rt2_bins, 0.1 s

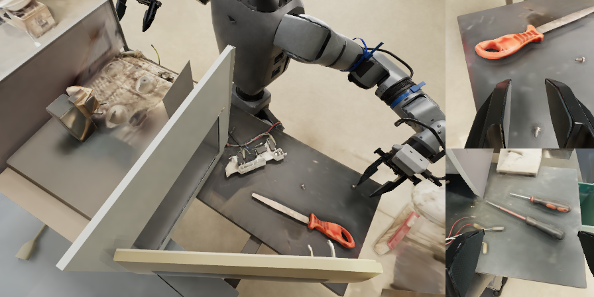R 163 -279 147, 76 30 -57, 35 -93 -2, 82. L 50 426 80, 83 -8 -55, -10 -100 0, 28. Camera 392 333 581, -31 -33 -89, -74 68 1

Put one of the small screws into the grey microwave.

0 128 128 128 128 128 128 0 121 126 120 129 131 127 174
